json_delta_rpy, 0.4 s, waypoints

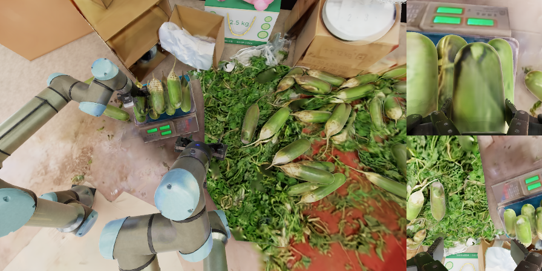R 368 -366 429, 48 -1 -88, 2 100 0, 87. L 558 11 172, 4 2 -100, -42 91 0, 69. Camera 278 -426 1029, 17 11 -98, 16 -98 -8

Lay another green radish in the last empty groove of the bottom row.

{"left": {"position": {"x": -0.9, "y": -0.1, "z": -2.9}, "grip": 0.96}}
